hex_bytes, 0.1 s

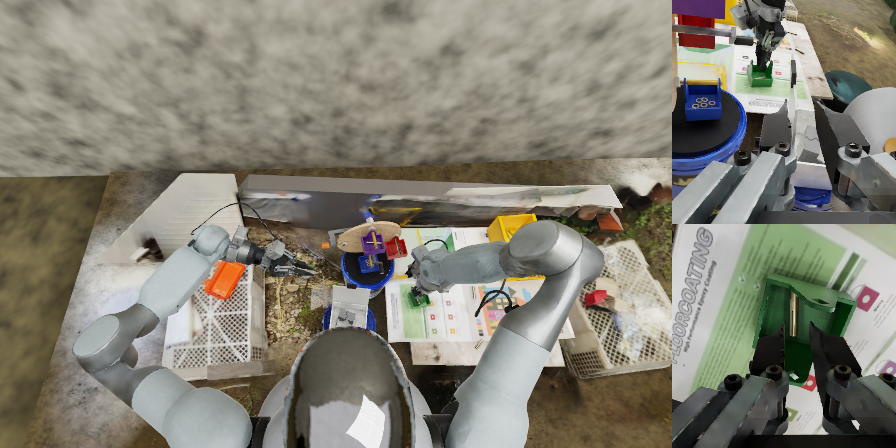R 264 1217 326, 0 100 0, 89 0 45, 15. L -88 1019 346, 92 33 -19, -12 -22 -97, 16. Camera 1267, -1 90 44, 100 2 0

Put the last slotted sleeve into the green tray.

7DF80A7657FA80A825D64800800800800800800D0A
